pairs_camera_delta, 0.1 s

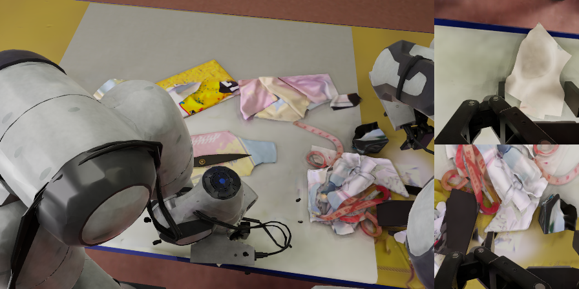R 414 -30 887, 0 51 86, -18 -85 50, 88. L 7 239 973, 1 51 86, -100 -3 3, 67. Camera 968, 0 -51 -86

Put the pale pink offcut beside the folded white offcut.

R: position x=+0 y=+0 z=+0 grip=-1 | L: position x=-3 y=+0 z=+1 rotation rx=-0.2 ry=-0.2 rz=+0.2 grip=-41
